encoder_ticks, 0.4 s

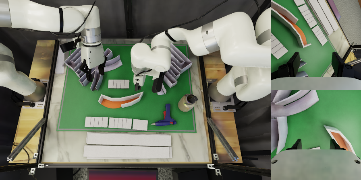R joints -3 5 -53 1 48 -169, 24 -73 110, 0 0 -100, -97 26 0, 68. L joints 22 -4 -56 -34 80 -111, 7 136 216, -59 3 -80, -65 57 51, 69. Camera -332 -57 970, 34 1 -94, 0 -100 -1
2018,2106,1440,2064,2597,123,68,2299,1999,1407,1661,2957,783,69

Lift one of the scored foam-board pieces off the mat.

1991,2296,1269,2063,2579,-54,70,2399,1975,1511,1433,2963,575,70
